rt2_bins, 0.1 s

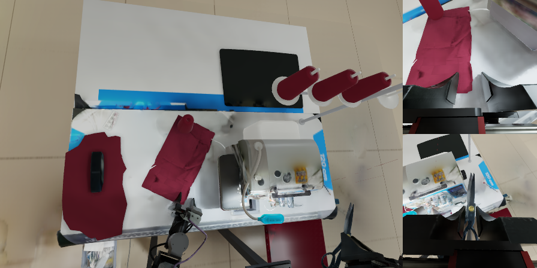R 229 -350 329, 82 -34 -45, -38 -92 0, 25. L 340 100 22, 86 -40 -33, -46 -88 -11, 56. Camera 447 202 852, 19 -20 -96, -4 -98 20

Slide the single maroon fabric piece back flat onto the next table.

0 130 119 121 128 128 124 255 129 129 128 129 128 129 216
